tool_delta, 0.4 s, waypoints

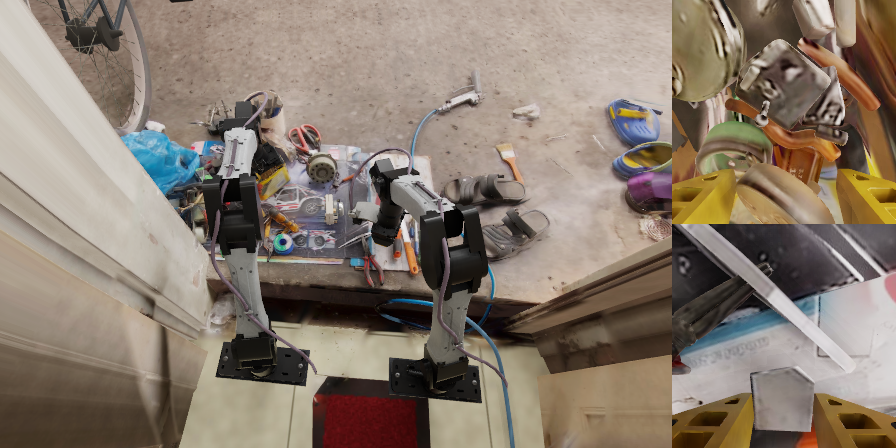R 148 890 476, 0 100 -1, 34 1 94, 28. L -185 847 661, 11 95 29, 84 -24 48, 51. Camera 924, 1 87 50, 100 -2 0

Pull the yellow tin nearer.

R509504483495503500472 L502512472491502498515
